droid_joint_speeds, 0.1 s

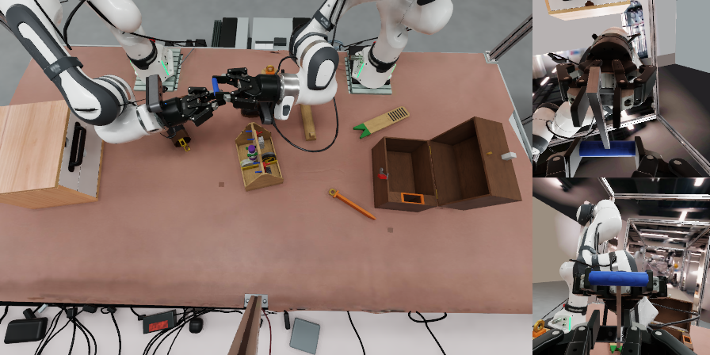R joints -43 22 65 -130 84 103 -149, 405 -107 375, -27 95 12, 96 25 14, 30. L joints -38 14 -10 -122 -148 114 -13, 406 -108 422, 20 -95 26, 96 24 13, 58. Camera 836 32 936, -32 -1 -95, -2 100 0

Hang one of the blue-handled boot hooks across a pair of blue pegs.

[0.05, 0.02, 0.02, 0.01, 0.03, 0.05, -0.01, 0.66, 0.00, 0.00, 0.00, 0.00, 0.00, 0.00, 0.00, 0.81]
